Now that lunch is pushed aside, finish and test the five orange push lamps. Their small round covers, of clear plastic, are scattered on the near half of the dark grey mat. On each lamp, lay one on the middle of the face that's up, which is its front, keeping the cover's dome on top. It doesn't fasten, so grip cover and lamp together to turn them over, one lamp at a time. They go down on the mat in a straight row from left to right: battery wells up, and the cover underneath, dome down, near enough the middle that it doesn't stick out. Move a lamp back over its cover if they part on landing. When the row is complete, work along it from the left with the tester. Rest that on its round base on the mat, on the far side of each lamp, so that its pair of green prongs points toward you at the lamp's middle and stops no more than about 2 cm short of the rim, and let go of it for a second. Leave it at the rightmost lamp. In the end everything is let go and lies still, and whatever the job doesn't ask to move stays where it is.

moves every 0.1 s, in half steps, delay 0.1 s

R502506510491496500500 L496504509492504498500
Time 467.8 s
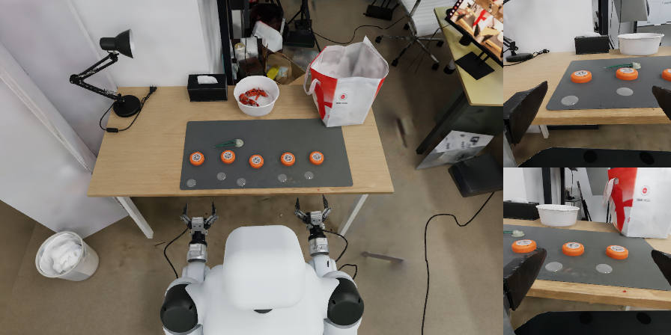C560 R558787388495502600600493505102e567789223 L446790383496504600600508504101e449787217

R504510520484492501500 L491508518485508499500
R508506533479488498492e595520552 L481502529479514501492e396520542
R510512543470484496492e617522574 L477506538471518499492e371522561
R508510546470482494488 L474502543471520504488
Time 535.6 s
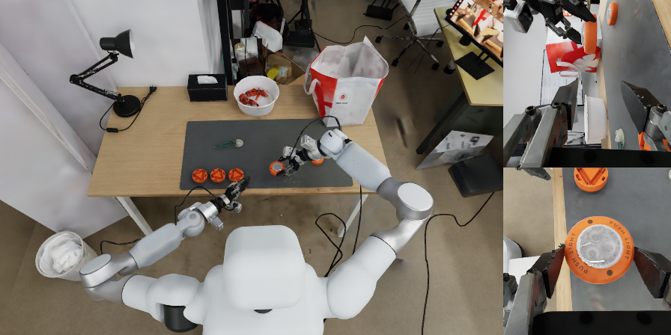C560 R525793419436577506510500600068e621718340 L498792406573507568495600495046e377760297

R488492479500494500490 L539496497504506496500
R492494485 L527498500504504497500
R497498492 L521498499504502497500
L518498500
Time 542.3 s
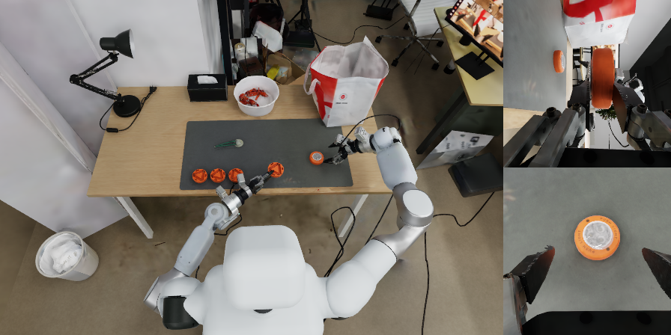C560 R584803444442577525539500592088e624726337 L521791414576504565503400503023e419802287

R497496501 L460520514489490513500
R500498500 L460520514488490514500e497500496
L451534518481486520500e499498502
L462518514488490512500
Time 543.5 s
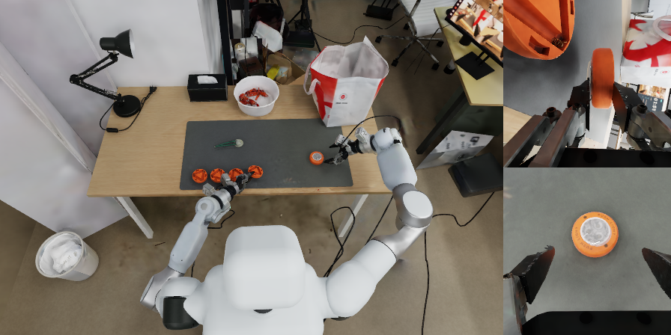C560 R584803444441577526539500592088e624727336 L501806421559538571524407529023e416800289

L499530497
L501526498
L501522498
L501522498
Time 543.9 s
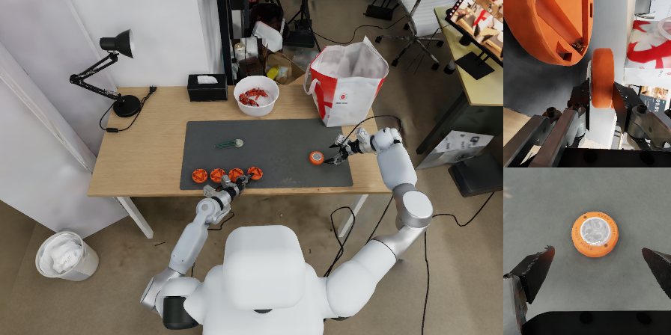C560 R584803444441577526539500592088e624727336 L501810421558538572525408529023e416800288

L502520496498500499514
L502522496498500499509
L502518496497500501506
L503512499
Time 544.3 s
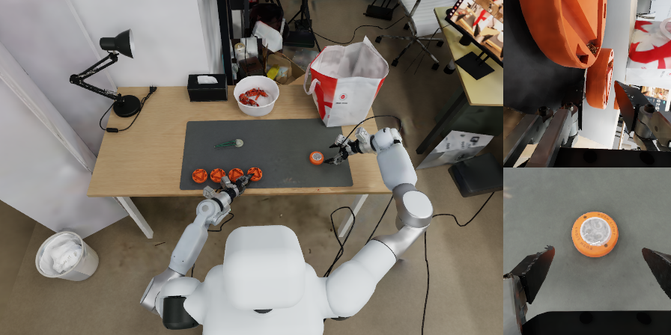C560 R584803444441577526539500592088e624727336 L500813421559538572524407529032e416801287

L504510497e511506496
L504510497e511506496
L501510498
L499510497
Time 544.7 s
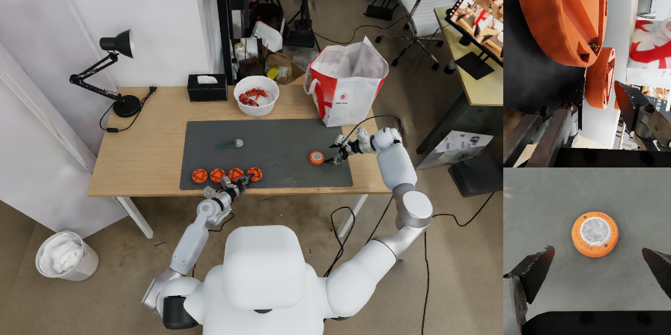C560 R584803444441577526539500592088e624727337 L501813421559538571525408529032e417801287

L499508497
L501508498
L501508498
L499508497
R488514505 L494506490
R478528509 L487506482
R466536510 L481504475
R465534512 L478504473
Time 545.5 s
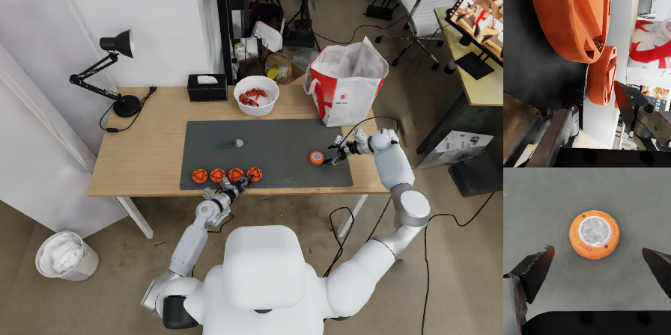C560 R582807445441577526540500592088e622729338 L500813419559538571524408530031e416801285

R467534513 L469498464
R467534513 L463494457
R473528509 L476494472
R479522507 L492494489
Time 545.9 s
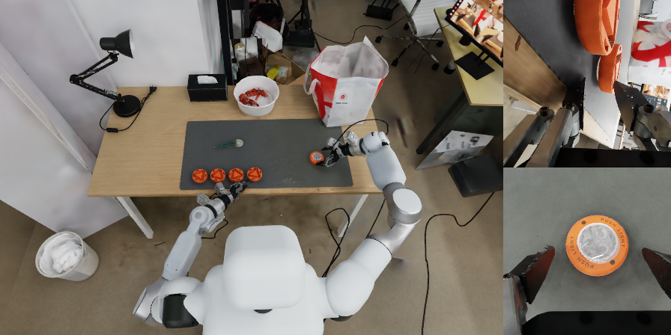C560 R577813447441577525540500592088e619732341 L494813413558539571525408531031e412799279

R487510507502500501470 L499494497
R491502504502498501470 L498494499
R495498502499498502477 L500494500
R495498502499500502491 L500494500
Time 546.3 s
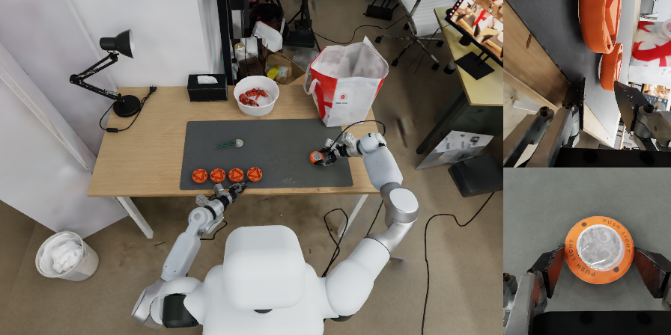C560 R575816448441577525539500592067e618733342 L494813412558539571525408531031e411799277

R495498502502500501491 L500494500
R495498502502500501491 L500494500
R490476493500498500490 L496470498507500495500
R484454488 L496446496513500491500
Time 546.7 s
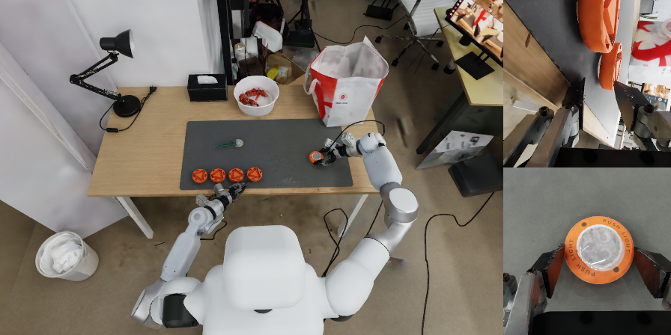C560 R574815448441577525539500592067e618733341 L493812412559538571524408530031e411799277

R469428473500492500490 L512420488520504483500
R452420461502486501490 L533406483525508477500
R444440455502486501490 L555436485521512481510e528514489
R445466453501486498490e521496475 L569470487512514488510e538520505
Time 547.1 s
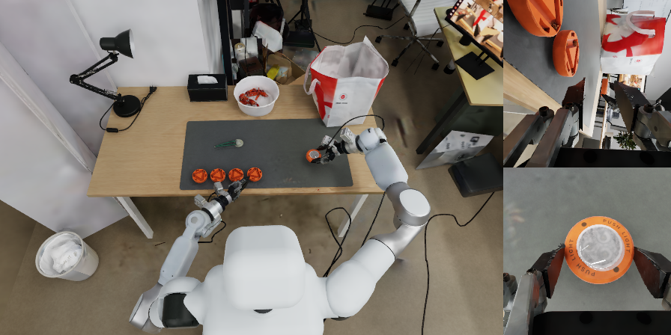C560 R568803442439576522534500594067e623727337 L497797410565521573514402515033e411799274

R446480451501486498490e517502479 L574484490510514489507
R460482469501492503490 L547490496506508492500
R464486469500492500490 L549492495506508492508
R458482463502490501490 L563486495509512491508
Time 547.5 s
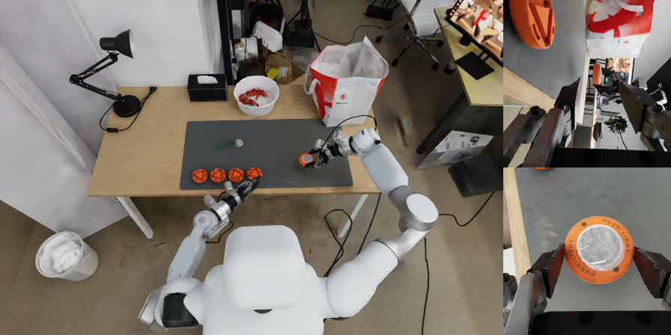C560 R559799434438577517527500596067e626727334 L509794408572512569509401508042e417802275

R446478455502486501490 L579486490508516488505
R466486470500492500490 L549492495506510492500
R467486472501492498490 L535494497505506494500
R465486467501490498490 L530494499504506496500
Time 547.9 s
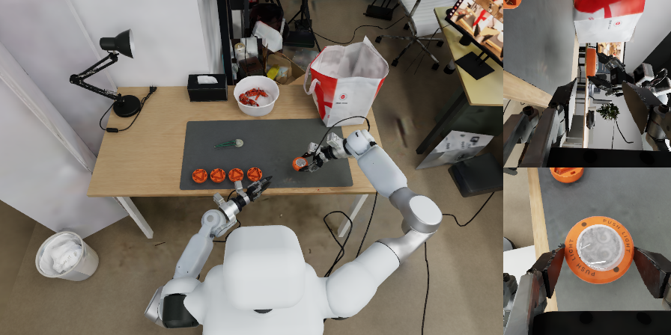C560 R551796427437576513521500598067e627725332 L520791406578504563503400502047e421803279

R461484465502490501490 L533492496503506495500e498498521
R470486471502492501490 L527494500503504495500e494496521
R478490480 L521498499
R480490486501496498490 L509500500
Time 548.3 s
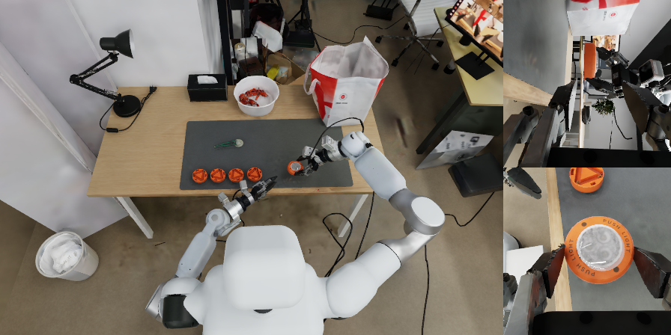C560 R545794421436576510515500599067e628725331 L526790405580500560500400500047e421803281

R485492486 L504496502
R486492488500496500490e501508498 L501496503
R489494490e501510498 L501496503e488494510
R489496490502498501490 L502496501e486494511
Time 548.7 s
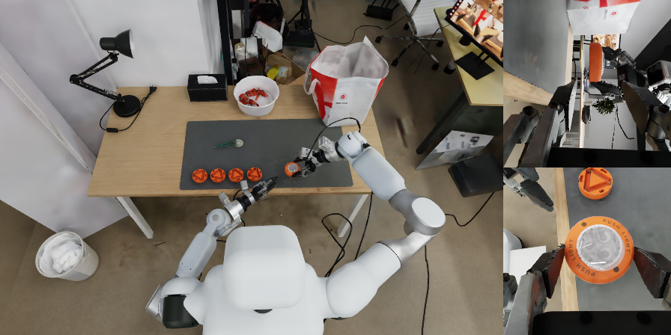C560 R541792418436576508513500599067e628725330 L526790405580500560500400500047e421803282

R487496489502496501490
R489496490
R494498495
R497500496
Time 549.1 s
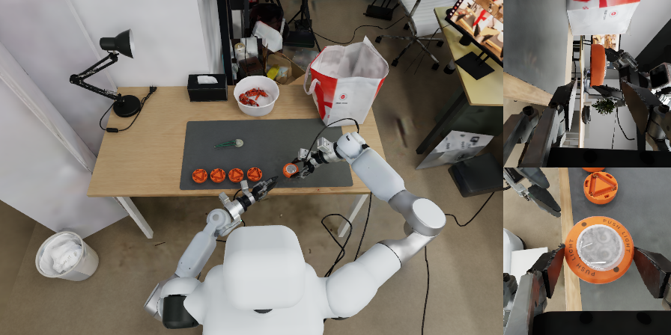C560 R539792416436576507511500599067e629725330 L527790405580500560500400500047e420802282

R500500500
hold
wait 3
L522498515
L541496529
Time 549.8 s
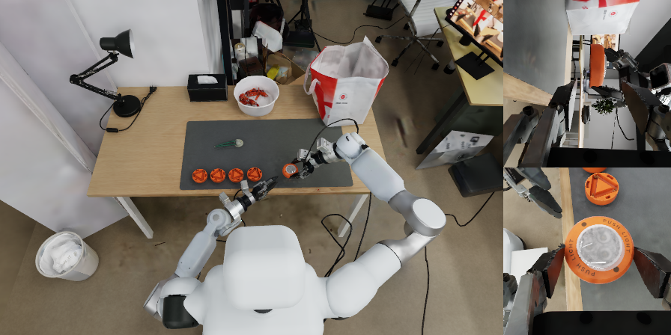C560 R539792416436576507511500599067e629725330 L527790406580500560500400500047e420803284

L554498536
L552502535
L544502529
L533502523
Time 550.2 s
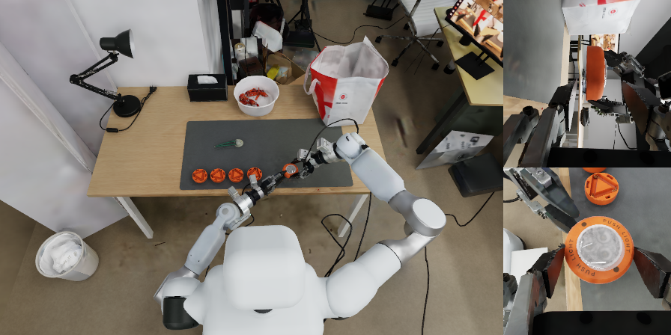C560 R539792416436576507511500599067e629725330 L538789412580499560500400500047e427804291

L516504512500502500469e501494525
L506504505500502500469e491494513
L499506502499500502478
L499502502499498502493
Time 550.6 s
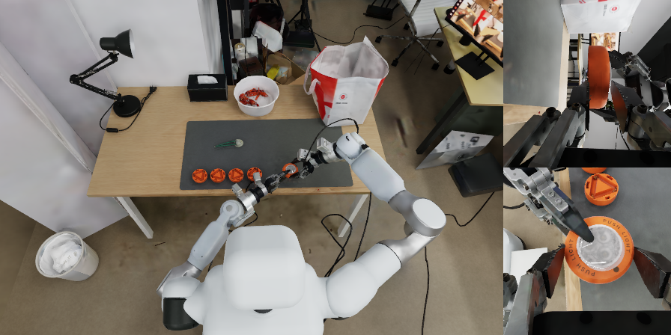C560 R539791416436576508511499599067e629725330 L540789414581499559500400500024e428804295

L499500502500498500494
L499500502500500500494
R501500498499500497522 L499500502500500500504
R501500498499500497522
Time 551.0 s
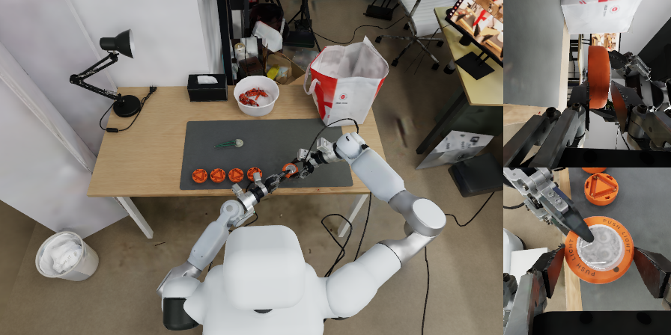C560 R539792416436576507511500599069e629725330 L540789414580500560500400500024e428804295

R497498501500498500517
R496498500500498500505
hold
hold
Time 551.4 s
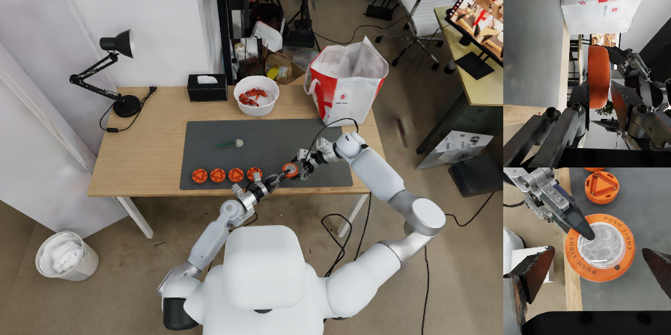C560 R539792416436577507511500599088e629725330 L540789414580500560500400500024e428804295

hold
R525482499
R550466498
R555466505
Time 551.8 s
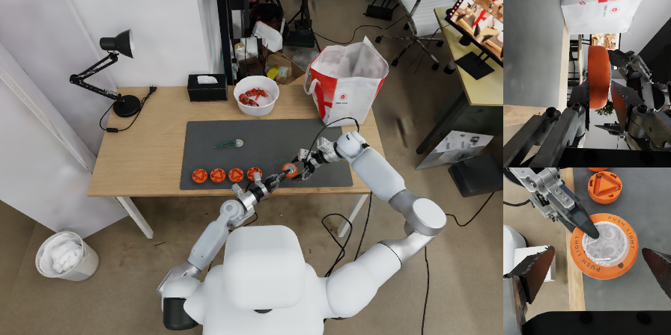C560 R542790415436577506509500600088e629725329 L540789414580500560500400500024e428803295

R558474504502508505500 L500502500530500521500e471486519
R565480503503514508500 L500502500558500545500e454476531
R561486503501514507500 L502502496551502541500
R557496502502516510500 L505500494552502539500
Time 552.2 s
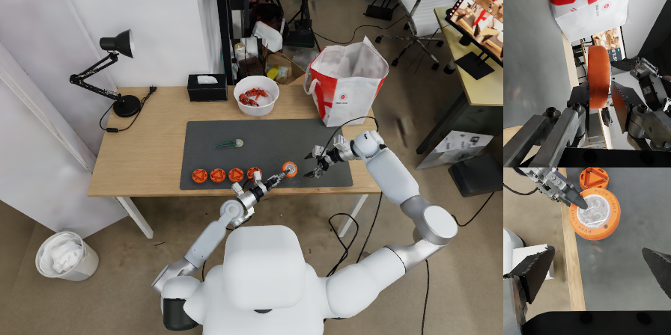C560 R555784416434575512517499599088e634724321 L539789415580500560522407471024e422800299

R564504503502520514500 L503500495565502545500
R565510503501520512500 L503500495552502539500
R547516503503516508500 L502502496558500545500
R541518503503514508500 L502500496577500556500
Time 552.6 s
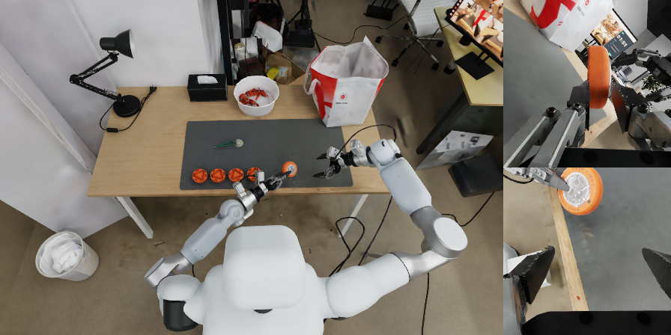C560 R566785417431569522529499596088e638725313 L539789415579500561548440437024e416795305

R528516498500510504500 L504500493582502563500
R512506499 L503504495582502563500e472472529
L503502495582502563500e477474524
L502504496581502562500
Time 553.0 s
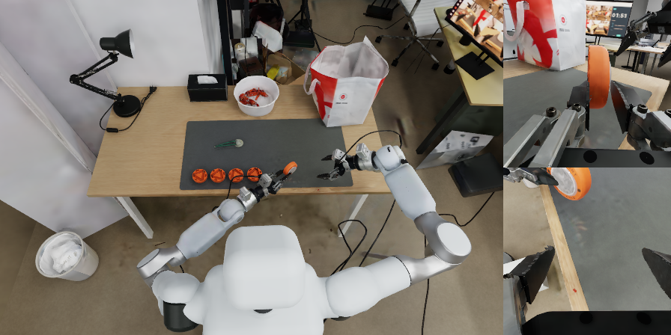C560 R569787417431568525533499594088e639725310 L540789414580499560560504420024e410790310

L499502497582500563500
L499502497582500563500
L503502495582502563500
L502500496582502563500e484472523
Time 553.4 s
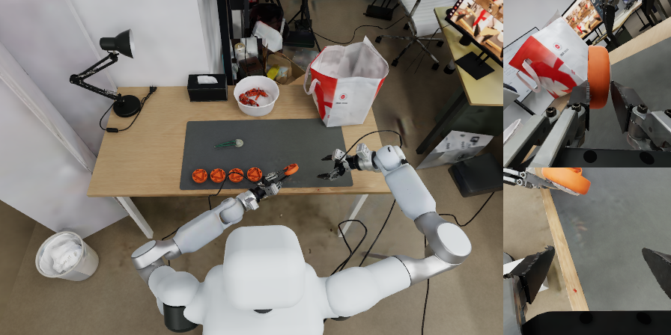C560 R569787417430567525533499594088e639725310 L540789414580500560541574446024e406783316

L499502497583500562500e488474521
L499504497582500561500
L479522505537494547500
L458536517494486530500
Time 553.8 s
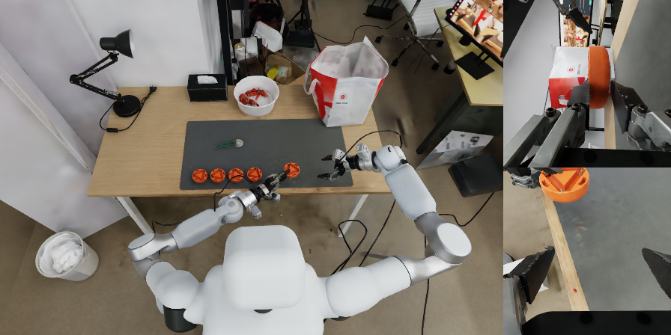C560 R569787417430567525533500594088e639725310 L539790415579502561501600497024e403777321

L452538516479482523500
L454536517479482523500
L454534517478482522500
L453532519479482521500e497492505
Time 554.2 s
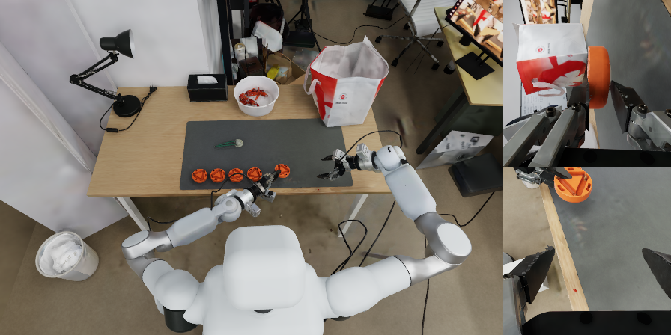C560 R569787417430567525533500594088e639725310 L528800420567527569481596480024e399773322

L472516511488490512500e501498503
L486520506493494505500
L490534502493494505500
L487538503493494505500
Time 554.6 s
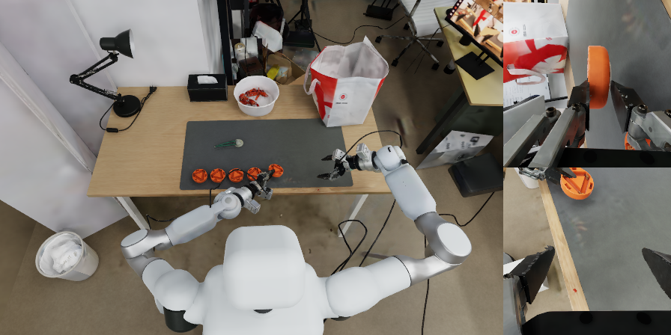C560 R569787417430567525533500594088e639725310 L524804422560536571477593473024e399772323

L494536499496498504500
L496532498
L499528497
L499522497
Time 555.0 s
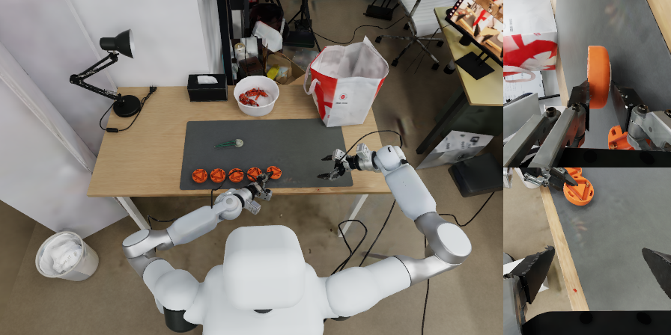C560 R569787417430567525533500594088e639725310 L523809422558539571475592471024e400773323

L500516496
L502516496
L502516496
L500518496498500499514
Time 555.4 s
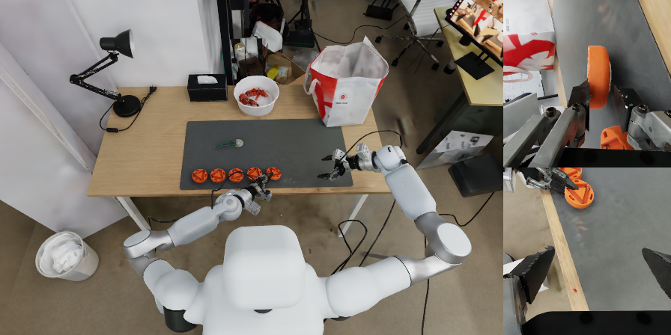C560 R569787417430567525533500594088e639725310 L523812423558538572475592471024e401774322

L500520496498500499509
L500516496497500501506
L500510496
L500510496
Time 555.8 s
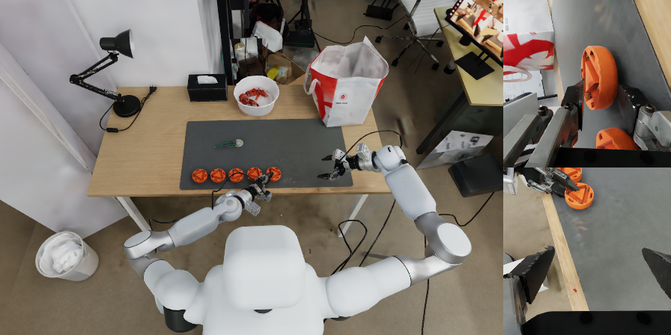C560 R569787417430567525533500594088e639725310 L523813423558538572476592471032e401774322

L500510496
L500510496
L500510496
L500508496
L500508496
L500508496
L500508496
L493508487
L487508480
L480506472
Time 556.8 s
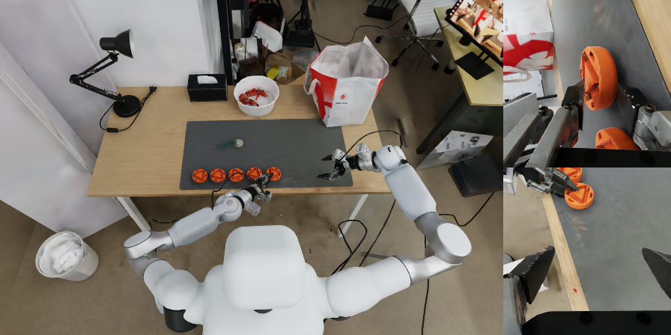C560 R569787417430567525533500594088e639725310 L522813422558538571475592470032e400774321

L477506471
L469500463
L465496454
L470450461
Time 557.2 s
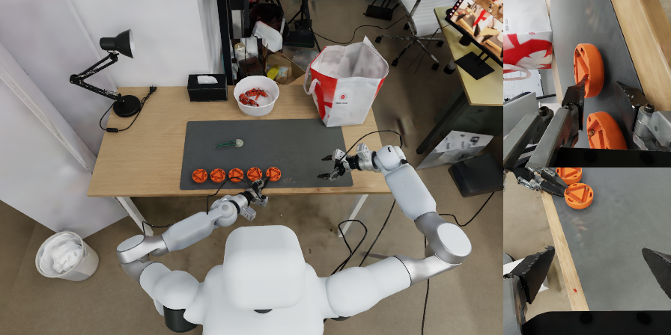C560 R569787417430567525533500594088e639725310 L516813415558539571475592470032e394771317

L480406472499500497500
L482400505490494488500
L477430524478490480500
L471460539474486480506e504506500
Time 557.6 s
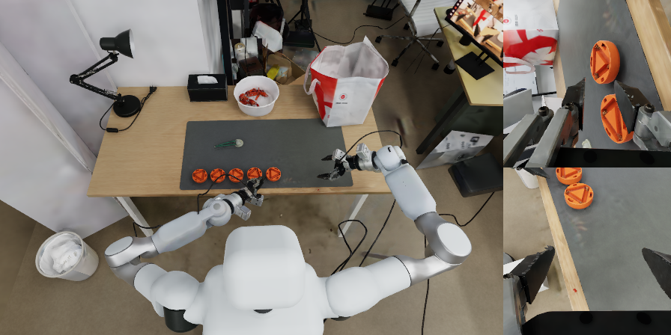C560 R569787417430567525533500594088e639725310 L513801412559542569481590461032e390767315

L471478546474486480506e510512503
L475490546472484479508
L472494547473482482505
L472490547473482482506
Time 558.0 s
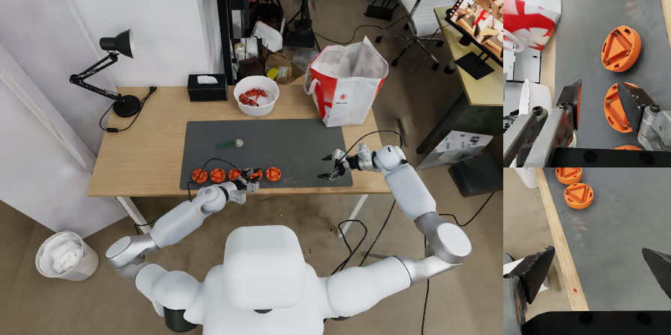C560 R569787417430567525533500594088e639725310 L508798420558548565498581442039e391769316

L472488547473482482500
L471488548473482482506
L473490549472482484500
L471492550474480485506
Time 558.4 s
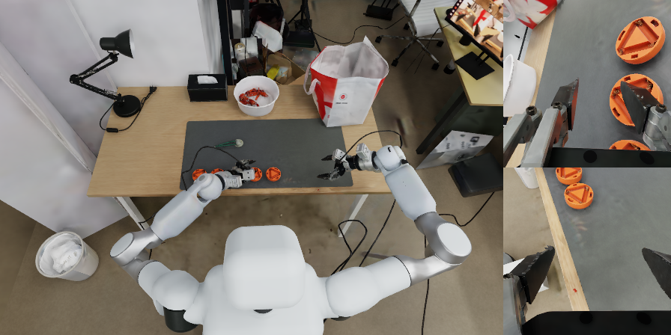C560 R569787417430567525533500594088e639725310 L503797427557555561515566427045e395770320

L473488549474478485500e529510523
L472492547472478484506
L475488546473478482500
L470492547474478485506
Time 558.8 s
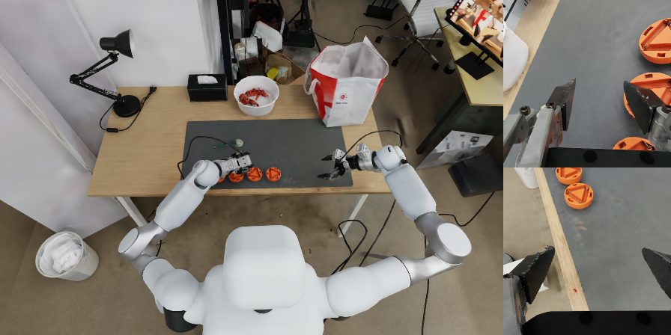C560 R569787417430567525533500594088e639725310 L499796435555561557533547418052e400771325

L472490547473478487500
L471490548473476487505
L473490549474476485500
L454500553474474494506
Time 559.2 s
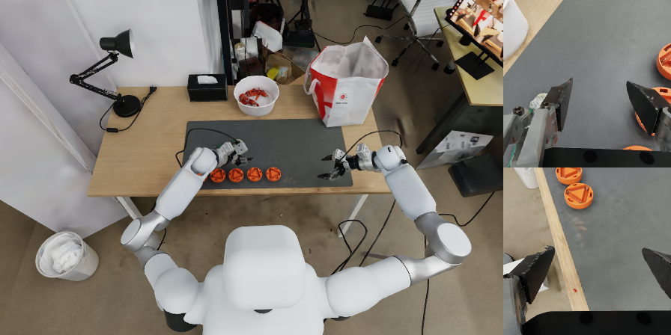C560 R569787417430567525533500594088e639725310 L497794443556565552550524417057e402764332

L454502553475474496500e484376546
L449508557478482496506
L441514565480488495500
L452516552483492494500
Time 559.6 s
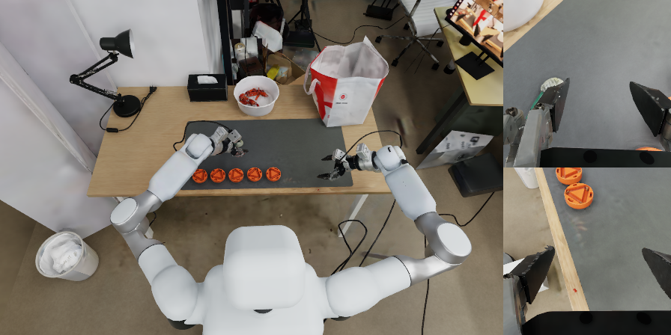C560 R569787417430567525533500594088e639725310 L489796452553571546561506421063e399743341

L456520543493504496500e519464525
L459526538501514498500e520464523
L451532536501512503500
L462526528499510502500
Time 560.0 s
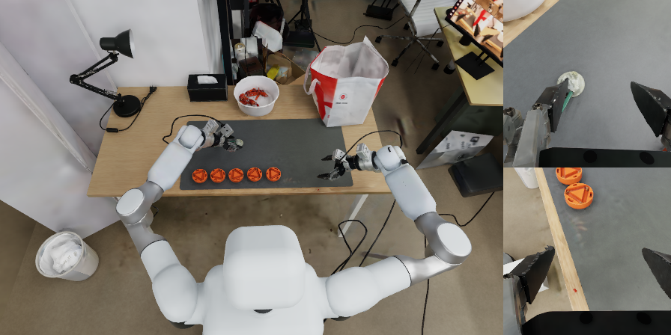C560 R569787417430567525533500594088e639725310 L481801460558571539556500417065e405738346

L473516522500508500500
L475512519502506501500
L479510516502504501500
L484508514501504498500
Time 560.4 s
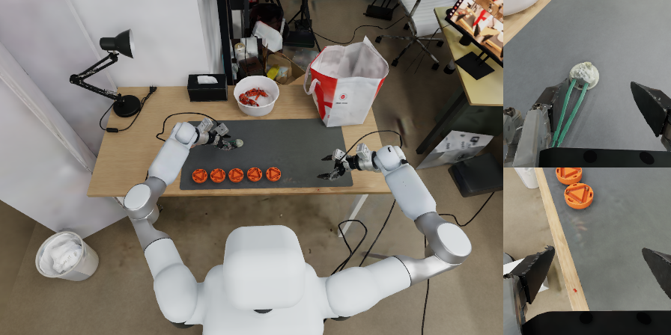C560 R569787417430567525533500594088e639725310 L478804463560571536551500414065e409738349

L487508513501504498500
L485510513500504500500
L486510511500504500500
L486508511502504501500
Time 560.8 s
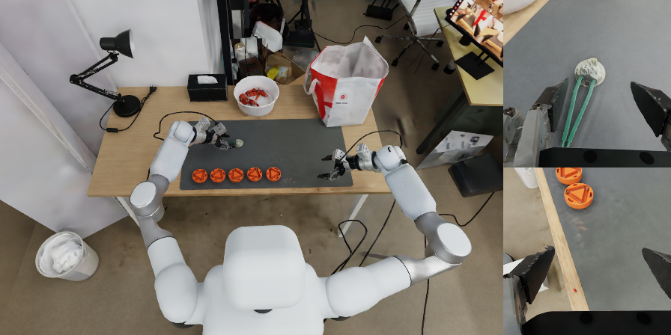C560 R569787417430567525533500594088e639725310 L476806465563571533547499412065e413738351

L487504507
L494500504
hold
hold
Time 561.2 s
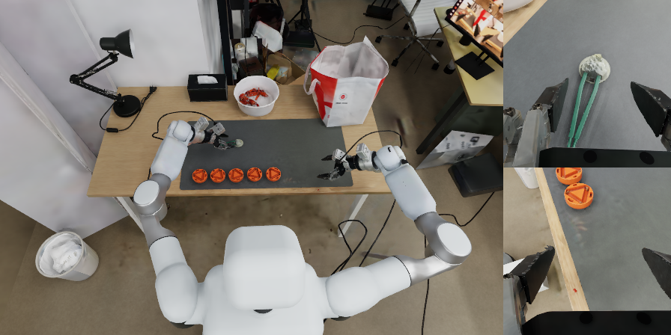C560 R569787417430567525533500594088e639725310 L475807466563571533546500411065e416738353

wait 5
L513518509
L525536517
L522548509
L502546501
L491530500
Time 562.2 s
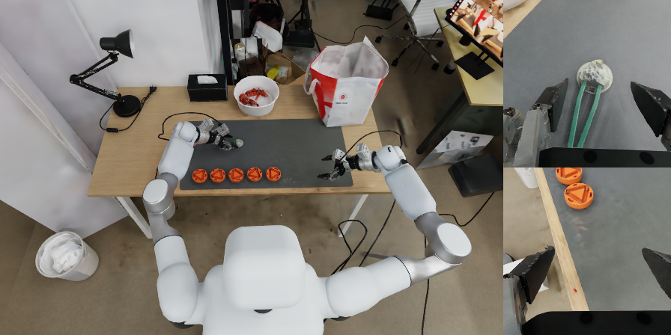C560 R569787417430567525533500594088e639725310 L478813468563570533546501411065e422741355

L498518499
L503508499498500499460
L501506498498500499460
L499504497500500500461
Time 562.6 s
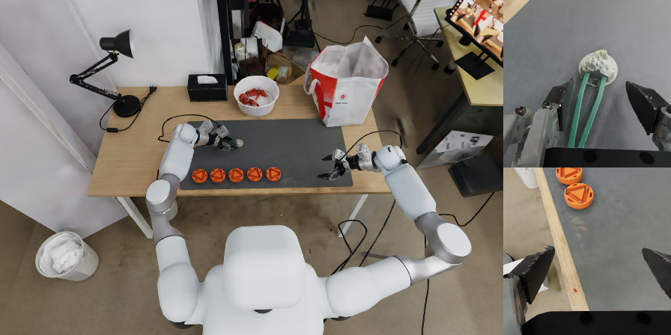C560 R569787417430567525533500594088e639725310 L478815468563571533546500411045e423742355

L501504498500500500480
L499504497500500500491
L498504499498500499493
L498504499498500499493
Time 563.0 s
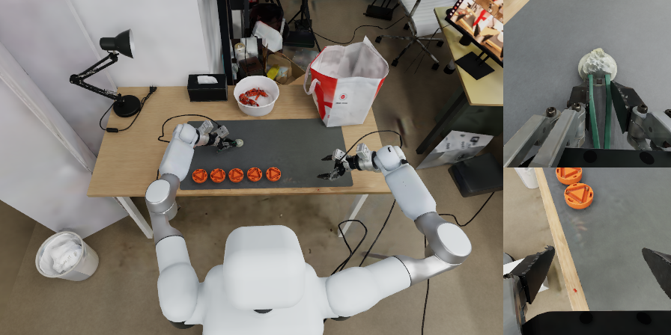C560 R569787417430567525533500594088e639725310 L478815468563570533546500411024e423742355

L498504499499498502493
L490482497499492502490
L483460494500486500490
L470444492501476498490
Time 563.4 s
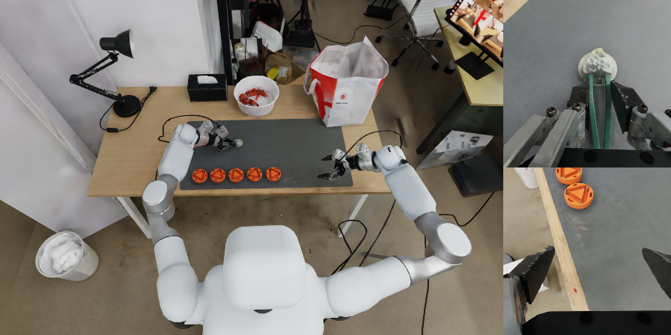C560 R569787417430567525533500594088e639725310 L476814468561571535550500414024e418742353

L473442487503470499490
L476462481503470499490
L478482478502470496490
L473494478500468496490
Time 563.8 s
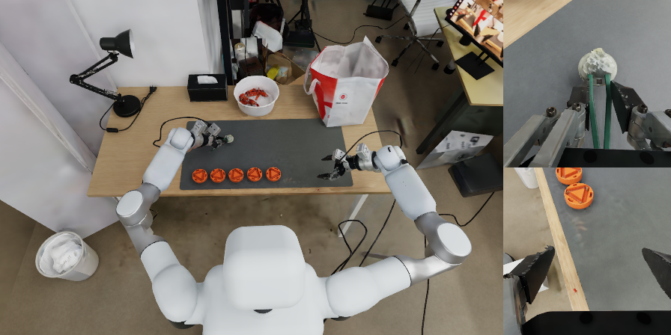C560 R569787417430567525533500594088e639725310 L466806467550571550570501429024e402741343

L468494480501466498490
L469492482501466498490
L469492482501466498490e471508468
L465494485501466498490e473500473
